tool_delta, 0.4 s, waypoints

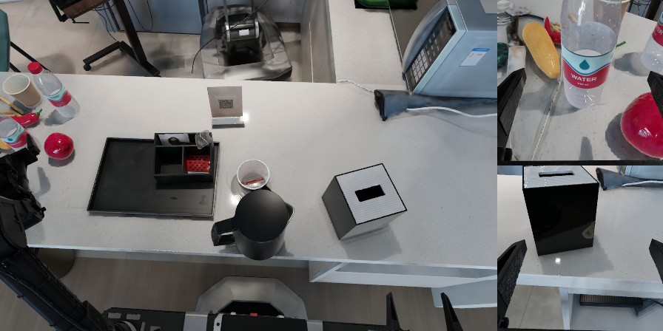R 343 691 34, 1 4 100, 100 -2 -1, 101. L -633 727 407, -52 21 83, 85 0 53, 100. Camera 855, 0 90 44, 100 0 0

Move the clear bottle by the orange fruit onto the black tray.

L503502552501500500487
